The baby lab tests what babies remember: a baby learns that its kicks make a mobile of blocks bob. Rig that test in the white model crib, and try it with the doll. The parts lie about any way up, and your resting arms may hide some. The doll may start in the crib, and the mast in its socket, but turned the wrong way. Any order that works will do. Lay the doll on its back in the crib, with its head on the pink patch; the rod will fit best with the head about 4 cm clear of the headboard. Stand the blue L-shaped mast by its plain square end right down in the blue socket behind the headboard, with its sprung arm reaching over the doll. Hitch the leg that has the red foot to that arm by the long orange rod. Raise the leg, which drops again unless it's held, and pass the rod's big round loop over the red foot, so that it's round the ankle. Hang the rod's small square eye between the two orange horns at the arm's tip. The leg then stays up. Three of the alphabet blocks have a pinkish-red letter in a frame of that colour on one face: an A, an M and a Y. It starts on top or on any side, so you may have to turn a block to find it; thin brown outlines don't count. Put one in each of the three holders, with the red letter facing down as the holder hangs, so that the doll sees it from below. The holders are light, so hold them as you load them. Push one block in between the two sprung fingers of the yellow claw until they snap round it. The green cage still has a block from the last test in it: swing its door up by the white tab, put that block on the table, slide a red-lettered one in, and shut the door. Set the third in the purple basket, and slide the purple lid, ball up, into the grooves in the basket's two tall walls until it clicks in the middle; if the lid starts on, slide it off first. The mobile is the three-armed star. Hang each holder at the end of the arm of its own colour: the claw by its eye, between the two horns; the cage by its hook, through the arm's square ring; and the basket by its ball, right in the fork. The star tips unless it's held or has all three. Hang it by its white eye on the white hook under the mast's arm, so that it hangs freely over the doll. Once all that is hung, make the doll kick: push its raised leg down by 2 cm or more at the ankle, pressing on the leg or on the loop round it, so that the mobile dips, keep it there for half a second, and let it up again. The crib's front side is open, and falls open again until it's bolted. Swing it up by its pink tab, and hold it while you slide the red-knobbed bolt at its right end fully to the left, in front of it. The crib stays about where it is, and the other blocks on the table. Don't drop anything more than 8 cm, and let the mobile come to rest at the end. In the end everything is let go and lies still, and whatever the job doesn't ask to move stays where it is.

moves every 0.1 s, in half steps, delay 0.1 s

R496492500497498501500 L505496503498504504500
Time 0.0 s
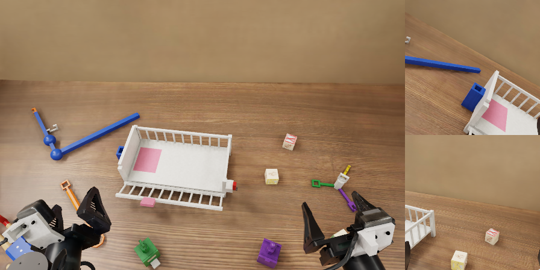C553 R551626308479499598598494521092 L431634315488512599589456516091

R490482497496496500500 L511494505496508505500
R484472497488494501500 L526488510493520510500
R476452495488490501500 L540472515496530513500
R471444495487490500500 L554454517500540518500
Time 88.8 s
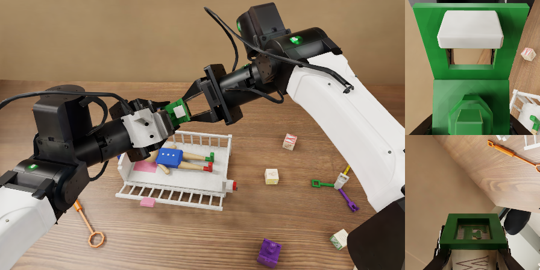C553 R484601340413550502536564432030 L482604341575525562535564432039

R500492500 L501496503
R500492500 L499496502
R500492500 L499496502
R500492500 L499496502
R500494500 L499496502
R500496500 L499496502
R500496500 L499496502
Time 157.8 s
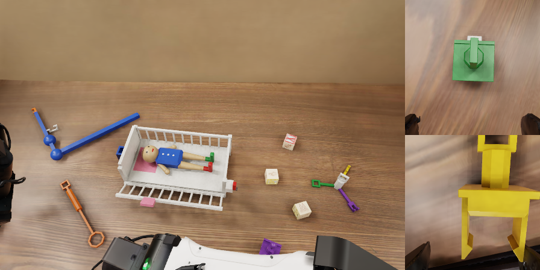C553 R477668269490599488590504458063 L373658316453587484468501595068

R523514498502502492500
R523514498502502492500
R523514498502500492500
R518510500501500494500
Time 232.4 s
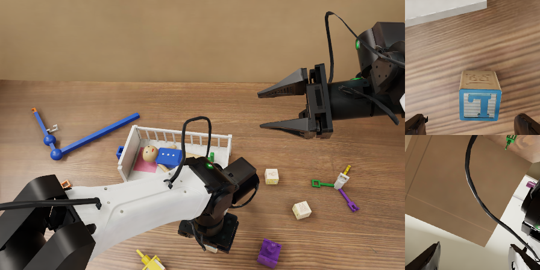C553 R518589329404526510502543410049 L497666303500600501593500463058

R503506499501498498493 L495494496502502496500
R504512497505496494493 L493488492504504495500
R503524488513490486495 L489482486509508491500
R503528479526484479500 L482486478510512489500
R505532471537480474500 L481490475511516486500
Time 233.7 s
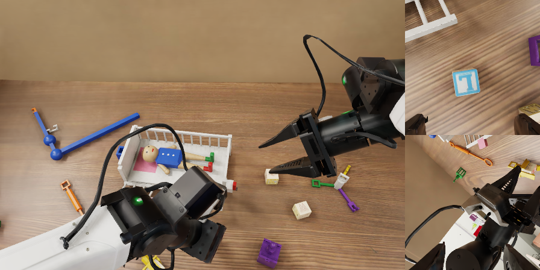C553 R521609316417556499542562433042 L496648300536590527582484446058

R515540456544470464500 L488496479516524486500
R516542459544470464500 L490498480517524484500
R516540459544470464500 L490498480517522484500
R517542460542472465500 L490498480516522486500
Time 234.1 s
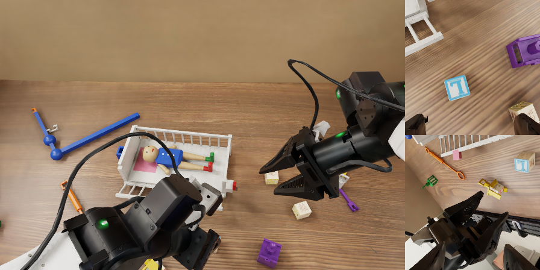C553 R523617310427569501560564453042 L496642298550580534574481435058

R519542460542472465500 L490498480516522486500
R518542462540472464500 L493498483517522484500
R520542463540472464500 L494500481517522484500
R521542466540474464500 L494502479516522486500
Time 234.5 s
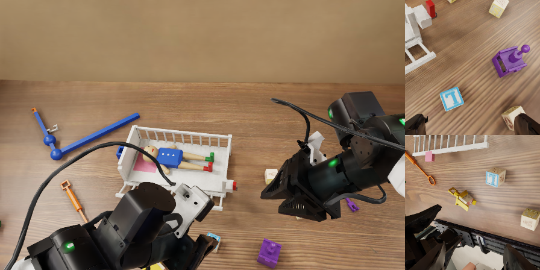C553 R525626303440580506577559477042 L495636297565566539564480426058

R522542468540474464500 L494502479516524486500
R522540473537476465500 L496502480516524486500
R523538476535476464500 L497502479516524486500
R522534477534478466500 L497502479516524486500
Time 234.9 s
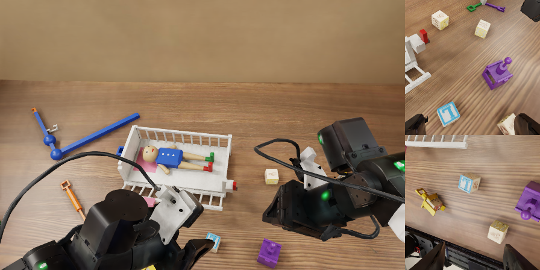C553 R526634298452587513587549497042 L494630295575552540555482418058

R521530479534480467500 L499502479516524486500
R522528482533480469500 L500504478516524486500
R521528484532482471500 L502506477516526486500
R522528486529482472500 L502506479516526486500
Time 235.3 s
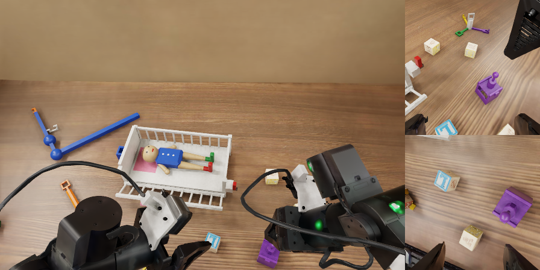C553 R528639294461590521592538511042 L494625294583539539547486413058

R520526485529484472500 L502506479514526485500
R520522490528486474500 L501506476514526485500
R520518492528486474500 L501506474514526485500
R519518494527488476500 L503506475514526485500
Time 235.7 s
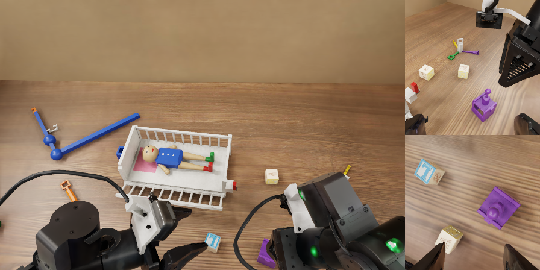C553 R529645291468590528594526524042 L493619293591523535538493408058

R520520492526488475500 L503506475512526484500
R520518492525490476500 L503510475510526485500
R518514495524490478500 L501510476509526486500
R516504503521494484500 L502520479502520492500
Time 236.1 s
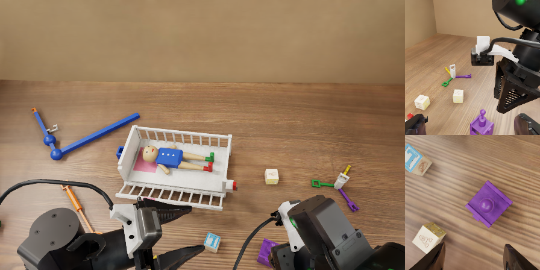C553 R530649288475590535593514533042 L493613291596507528528502404058

R514498507518496486500 L502522481497516496500
R512496508516498490500 L503522486497512496500
R509496504514496489500 L501516489498510495500
R509496504513496491500 L500518491497510496500
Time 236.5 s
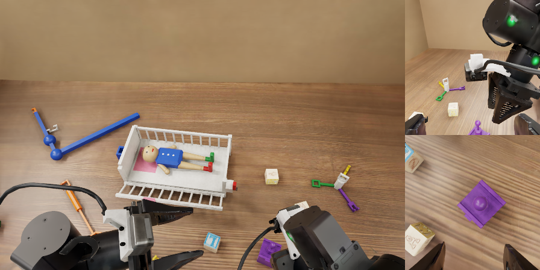C553 R532650288478589539593507536042 L493610288598501522522507403058

R506496505513496491500 L501520494495510497500
R506496505513498491500 L501520494495508497500
R506494505512498493500 L502530496491506500500
R508492506511500496500 L502538501488504503500
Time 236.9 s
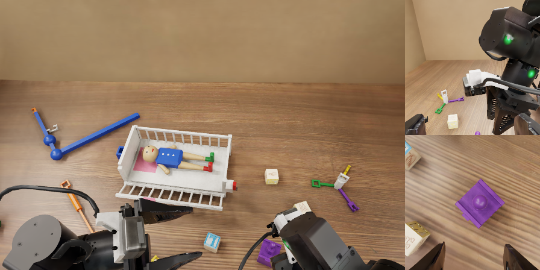C553 R532651288480589541593503538042 L493608287598496518519510402058

R508490506508502497500 L501538503488502503500
R505490507508500497500 L500538504488502506500
R505492507508500497500 L502538505488502506500
R503492504505500498500 L502536505488502506500
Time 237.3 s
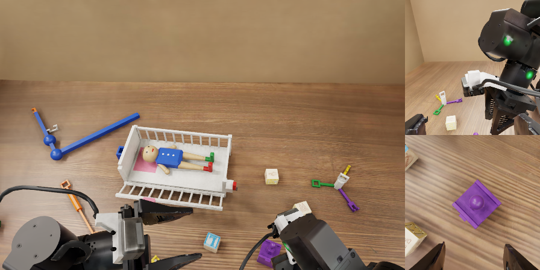C553 R532651289481588543593501537042 L493609287598497518518508402058

R501494503 L501530503491500505500
L500516500
L500506500
hold
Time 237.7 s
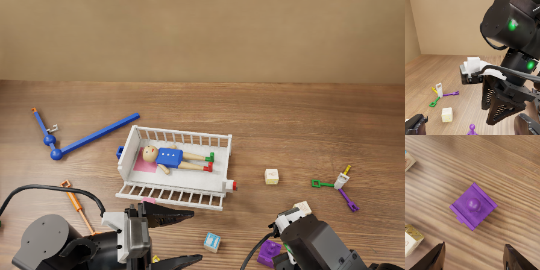C553 R533650289482588544593500537042 L493612288598499518518506402058

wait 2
R501520503496500498500
R505542504494502495500
R501556512494502495500
R502560514494502495500
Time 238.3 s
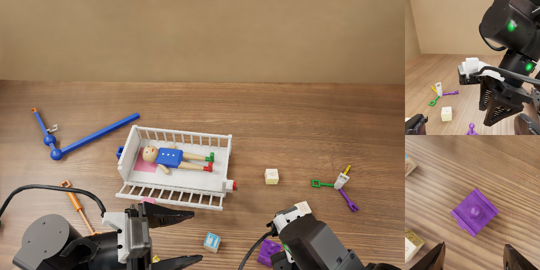C553 R531653290481587545592500538042 L493612287598499518518505402058

R504540511
R505536509
R500530513499502502500
R503530508
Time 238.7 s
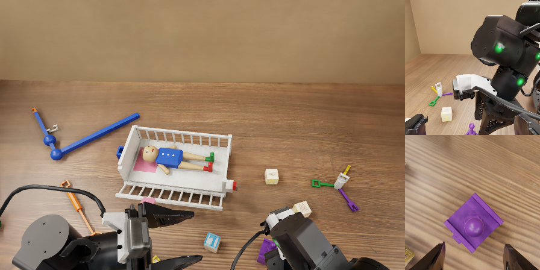C553 R530659294482587545593499538042 L493612287598499518518505402058

R503530504
R500528504
R500528504
R500524504496500503500
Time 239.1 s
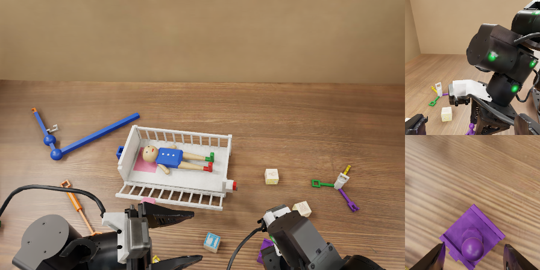C553 R530662296483587546593499537042 L493612287598499518518505402058

R497520505
R497518505498500504500
R499518502
R502516496
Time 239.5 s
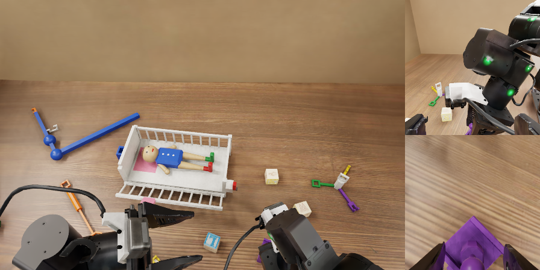C553 R529662298482586548593499537042 L493612287598499518518505402058

R503516493495500502500
R503514495
R503514495495500502500
R503512495
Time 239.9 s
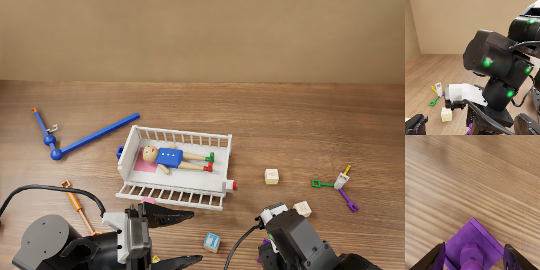C553 R529663298482586548593499537042 L493612287598499518518505402058

R501510494
R500506496
hold
hold
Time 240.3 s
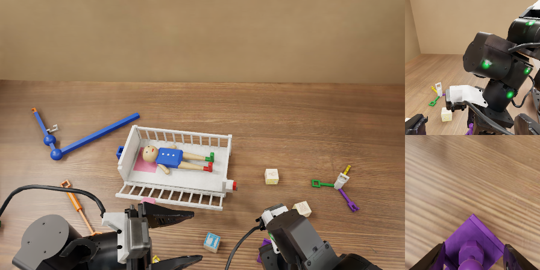C553 R529664297481587546593500537042 L493612287598499518518505402058

hold
hold
hold
R502500501500500500465
R502500501500500500465
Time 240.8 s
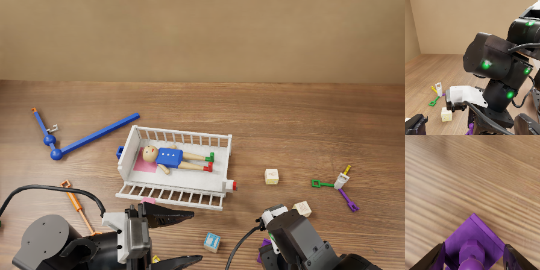C553 R530664297481587546593500537022 L493612287598499518518505402058

R500500500500500500485
R500500500500500500492
R500500500500500500492
R500500500500500500492
R494472508505500503490 L506504501498502499507
R487442518510500507490 L512506499497502501507
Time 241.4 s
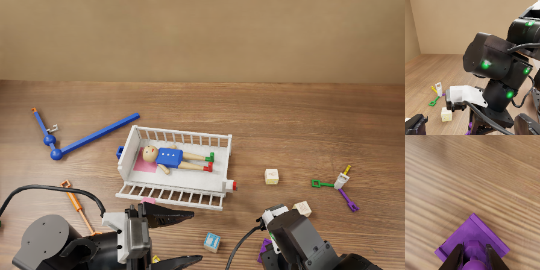C553 R530664297481587546593500537016 L493612287598499518518506402062

R486440520510500507490 L511506501
R479414521514494511490 L512502503
R483404512513490511490 L514500507
R483410512513490511490 L513498506
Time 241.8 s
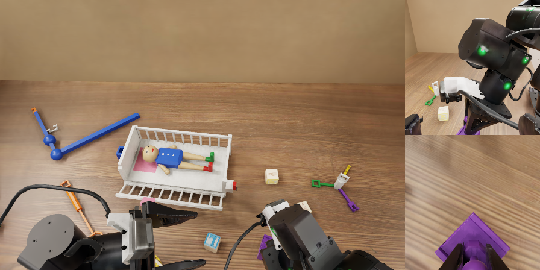C553 R529655298478585547592501539015 L495614287599501516516504401065

R478404509512484512490 L514496509
R478404500508478511490 L514492507
R479416501508480511490 L512492508
R473408500511476514490 L512490508
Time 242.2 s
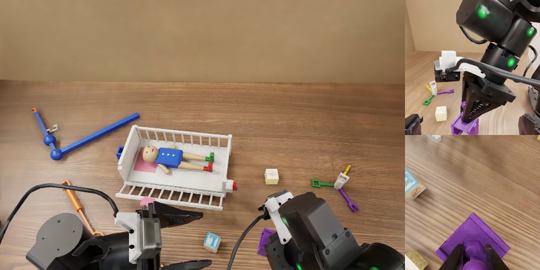C553 R527645298472584547589504546015 L497615287599501516516503401065

R474406494509472513490 L512488508
R477414498509476513490 L510486507
R474406499511472514490 L510484507504498495500
R473404491509470513490 L512482508506498496500
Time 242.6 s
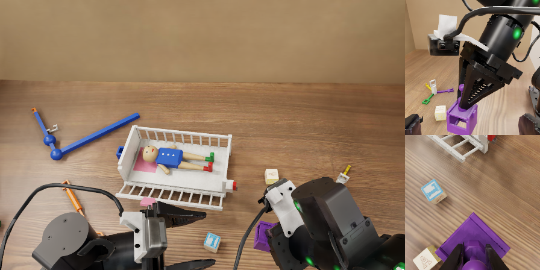C553 R525636297464582544583507555015 L498614288599501516516504401065

R474416494510474512490 L510486507
R472414493509472513490 L510486507
R477412489506470512490 L511482505
R477418493508476511490 L511480505
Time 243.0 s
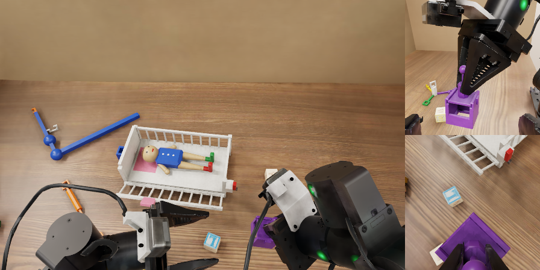C553 R523625295455580540576510565015 L499615288599502516516503401065

R474418494510474512490 L510478507504498495500
R478428490506476510490 L507478508504498495500
R481430493506478512490 L508478506504498495500
R481434493508480511490 L508478506504500495500
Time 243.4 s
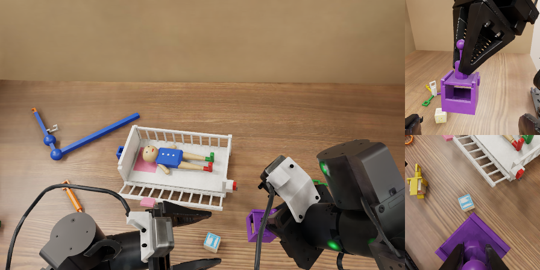C553 R520614295448577536567511573015 L500615288599501517516504401065

R484444488506480510490 L508478506504500495500
R486452484505482509490 L506478505
R487458485503482508490 L507476503504498495500
R489460486503484508490 L507476503504498495500
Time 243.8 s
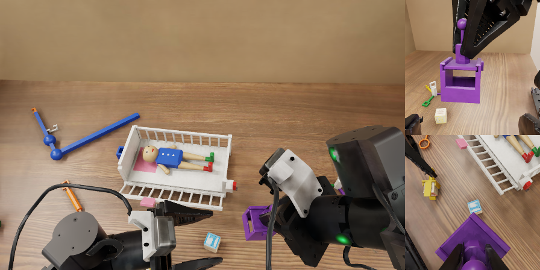C553 R518611294444576532562513578015 L501615288599501516516504401065

R488460488503486508490 L506474505504498495500
R489460486503486508490 L506474505504498495500
R489460486503486508490 L506474505504500495500
R491466491503490508490 L506474505504500495500
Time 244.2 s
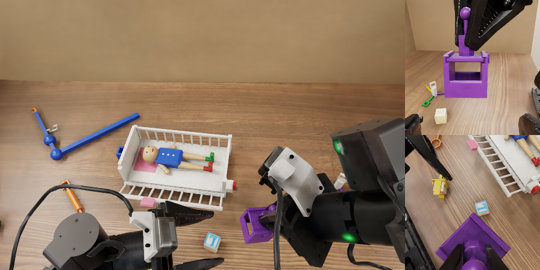C553 R518608292441576528557515581015 L501616288599501517517504401065

R492472494504492506490 L506474505505500494500
R494476495504494506490 L505472504505500494500
R495476496505496504490 L503480504
R496478494505498504490 L501488503
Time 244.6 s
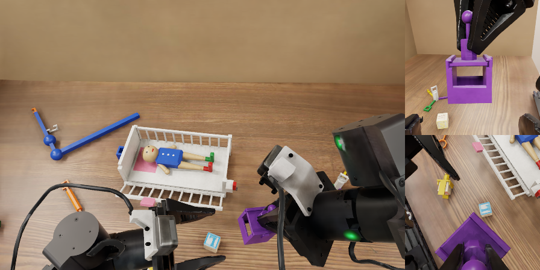C553 R517607292439575527555515582015 L502613289599499517517505402065

R496476494505498504490 L500494500
R498482495 L500498500
R498486495
R498494495
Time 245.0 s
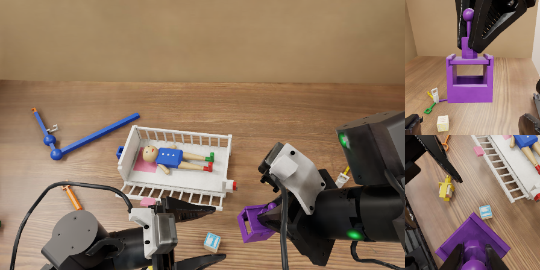C553 R517605292438574528554515583015 L502612289599498517517505402065

R499496497
hold
hold
hold
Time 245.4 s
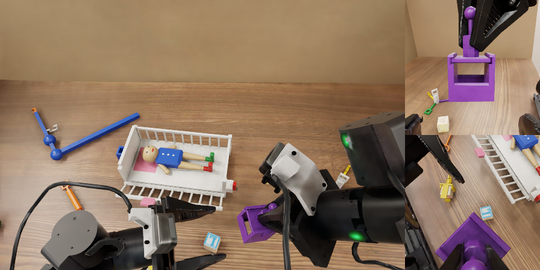C553 R517605291438573528554514583015 L502612289599498517517505402065

hold
L514510503496500503500
L527520504493500505500
L536516509494496504500
L538502514498494499500
L524496514501492498500
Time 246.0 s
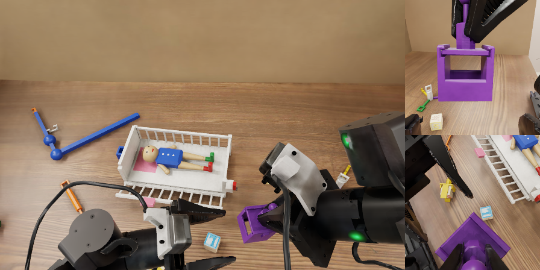C553 R517605291438573528554514583015 L508616289599501515515502401065

L520492514501492498500
L519490511501494498500
L517492511
L515494510501496498500
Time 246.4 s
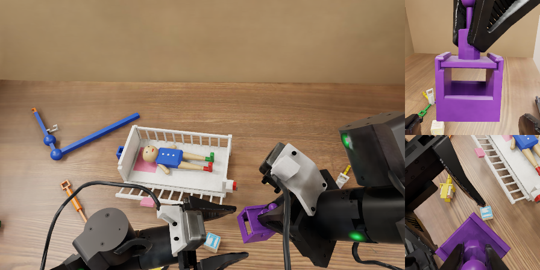C553 R517605291438573528554514583015 L511615290598500517517503402065

L516496508
L514496507
L515494505501496498500
L515492505
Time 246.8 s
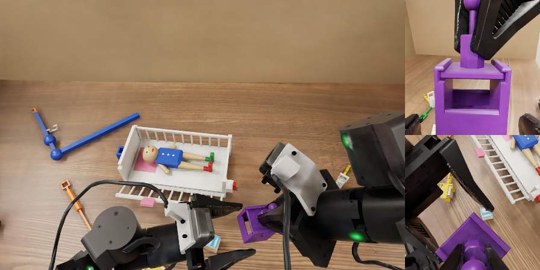C553 R517605291438573528554514583015 L513614291598499518518503402065

L513494506
L506496505
L503496504
L501496503
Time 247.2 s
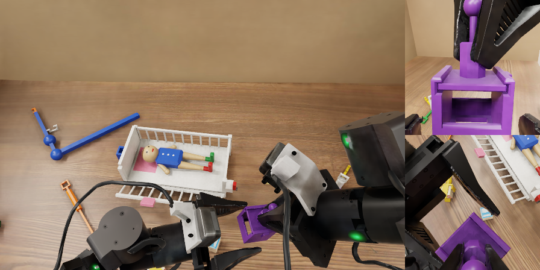C553 R517605291438573528554514583015 L515614291598499519519504402065

hold
hold
L502498501501500498465
L500500500500500500465
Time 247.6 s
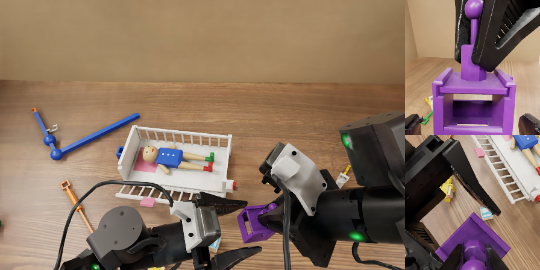C553 R517605291438573528554514583015 L515613291598498519519504402045

L500502500500500500483
L500502500500500500488
L500502500500500500488
L500502500500500500488
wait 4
R500500500498500499509
hold
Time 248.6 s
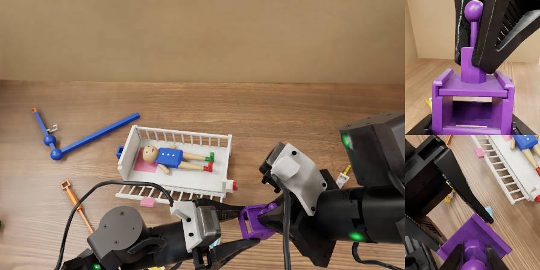C553 R517604291438573528554514583015 L515613291598498519519504402042

hold
hold
R505502503
R510504503
R512506503
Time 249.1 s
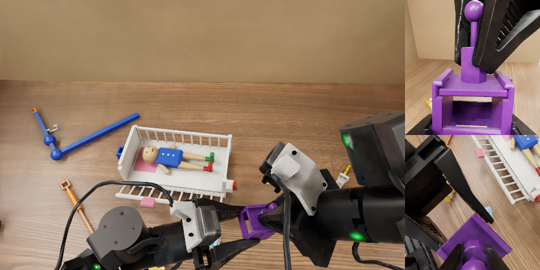C553 R517604291438573528554515583016 L515613291598498519519504402042

R518506504
R515506505
R519508507
R524510510 L497504501
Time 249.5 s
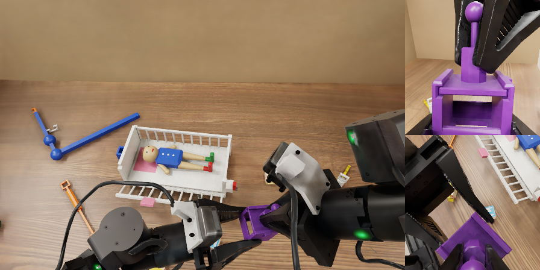C553 R517604291435572526552517583016 L516613291598497519519503402042

R525510508503504495500 L497504501
R523512507503504495500 L497506501
R519512507503504495500 L496508500
R513510504503502495500 L496508500
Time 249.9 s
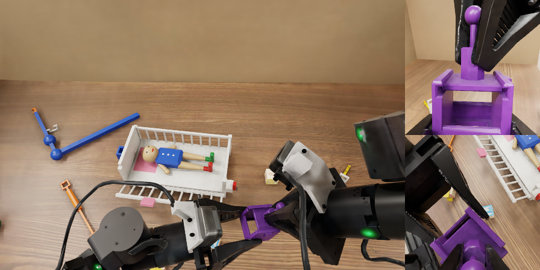C553 R519604292435572526553517583016 L516612291598497519519503402042

R512510503503502495500 L496508500
R512510503 L497508501
R510510503 L497506501
R508510502 L497506501
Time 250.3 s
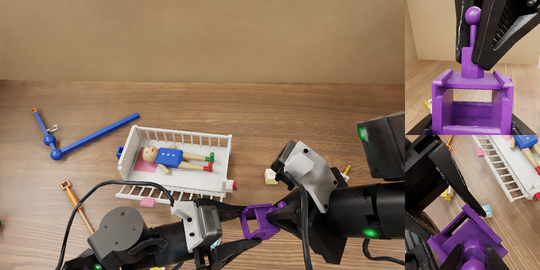C553 R520605292436572527553516583016 L516612291598497519519504402042

R504508500 L498506499
R500506500 L498506499
R498504499 L498506499
R498504499 L498504499
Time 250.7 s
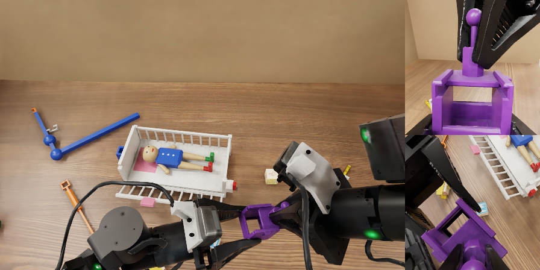C553 R521605292438573528554514583016 L515613291598497519519504402042

hold
hold
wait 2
R504502502
R509504504497500501500
